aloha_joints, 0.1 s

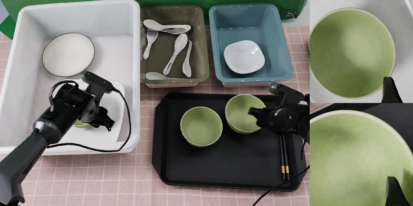R joints 1 92 -46 11 29 16, 326 -271 59, 32 8 -94, -35 -92 -19, 27. L joints -22 89 -62 12 55 0, 319 215 133, 27 8 -96, -43 -88 -19, 28. Camera -1 -1 882, 43 6 -90, 2 -100 -5
[-0.386, 1.545, -1.091, 0.214, 0.968, 0.005, 0.28, 0.019, 1.602, -0.806, 0.184, 0.508, 0.277, 0.27]

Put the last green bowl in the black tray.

[-0.370, 1.614, -1.027, 0.237, 0.808, -0.015, 0.28, 0.013, 1.565, -0.827, 0.170, 0.552, 0.288, 0.28]
